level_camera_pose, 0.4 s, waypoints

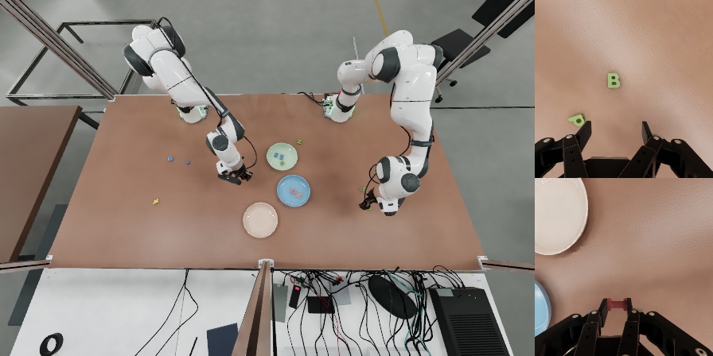R -143 961 339, 16 98 -10, -91 18 36, 32. L 529 968 206, 3 100 1, -66 3 -75, 75. Camera 1051, -1 94 33, 100 1 0
R464740335516598490409518536032 L632742301503600501434503425075

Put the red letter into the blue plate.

R483742330520597485403521513000 L643750295500600500433500425074
